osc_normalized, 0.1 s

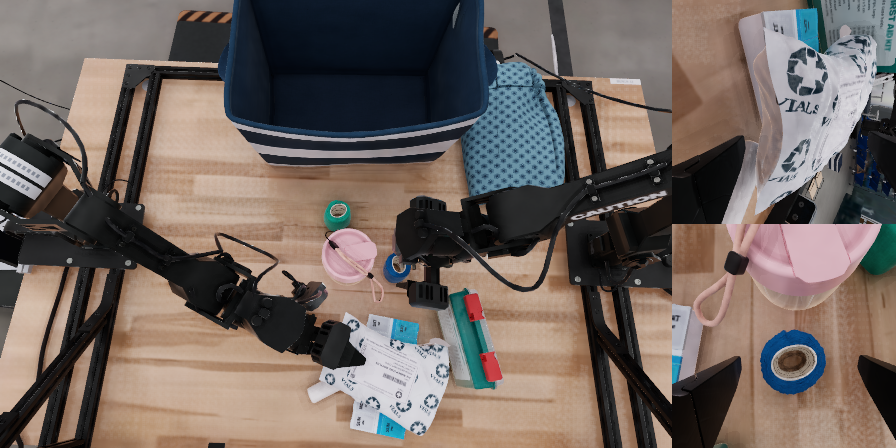R -41 -86 65, 0 45 -90, 100 -3 -1, 80. L -201 13 77, -30 -78 -55, -18 -52 83, 80. Camera -226 27 797, 32 1 -95, 4 -100 0

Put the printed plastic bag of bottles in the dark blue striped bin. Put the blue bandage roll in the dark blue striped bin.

[-0.003, 0.002, -0.018, 0.000, 0.000, 0.000, -1.00, -0.003, -0.003, -0.007, 0.000, 0.000, 0.000, -1.00]
